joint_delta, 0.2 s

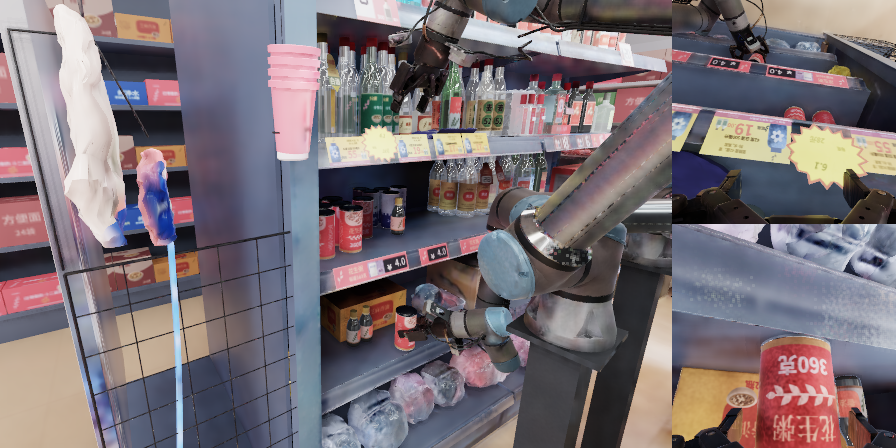R joints 140 0 86 -238 -122 17, 456 230 65, 89 24 -39, -25 97 1, 88. L joints 73 -126 112 -104 -82 -15, 377 362 723, 49 0 -87, -1 100 -1, 88. Camera -201 1040 702, 75 -60 -27, -63 -78 -1

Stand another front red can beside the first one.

R520469557481483510499
